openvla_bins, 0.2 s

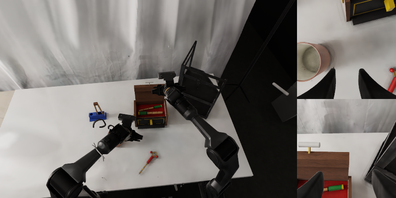R 95 -64 952, -6 -27 96, 99 -11 3, 63. L -104 184 952, 6 21 98, 98 18 -10, 32. Camera 1057, -1 -57 -82

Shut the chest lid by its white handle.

108 123 139 133 127 131 164 129 128 124 125 141 134 80
